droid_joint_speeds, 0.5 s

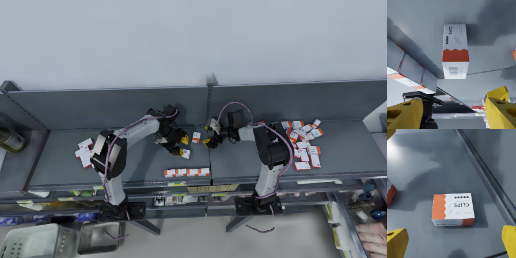R joints 13 107 50 6 -51 -43, 352 -94 56, 21 85 -48, 97 -24 0, 84. L joints -34 108 81 -54 33 -106, 262 23 94, -20 -52 -83, 94 -35 -1, 56. Camera -178 -18 953, 54 -1 -84, -4 -100 -1

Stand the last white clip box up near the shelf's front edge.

[0.14, 0.20, 0.03, 0.31, 0.10, 0.17, 0.10, 0.00, 0.11, -0.26, 0.35, 0.00, 0.00, 0.41]
